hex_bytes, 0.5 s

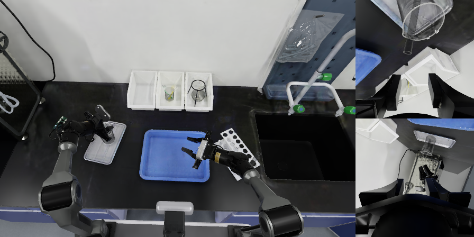R 58 808 406, -84 26 47, -39 31 -87, 36. L -308 853 530, 29 74 60, -68 -29 68, 39. Camera 1052, 2 83 55, 100 -2 0

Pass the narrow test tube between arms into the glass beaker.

80080080080080080093871A86F66180080080089F
